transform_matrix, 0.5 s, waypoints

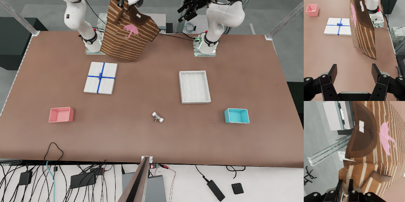R 155 -140 562, -58 -26 -77, 82 -20 -54, 15. L 162 177 473, 1 -72 -69, -100 0 -1, 70. Camera 872 33 1034, -31 -1 -95, -2 100 0
right matrix: 0.013 0.815 -0.579 0.155 0.945 -0.198 -0.259 -0.140 -0.326 -0.544 -0.773 0.562; gripper: 0.015
left matrix: -0.008 -1.000 0.009 0.162 -0.694 -0.001 -0.720 0.177 0.719 -0.012 -0.694 0.473; gripper: 0.070

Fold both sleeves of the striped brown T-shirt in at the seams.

right matrix: 0.012 0.815 -0.579 0.155 0.945 -0.198 -0.259 -0.140 -0.326 -0.544 -0.773 0.562; gripper: 0.000
left matrix: 0.101 -0.860 0.500 0.062 -0.464 -0.485 -0.741 0.070 0.880 -0.157 -0.448 0.398
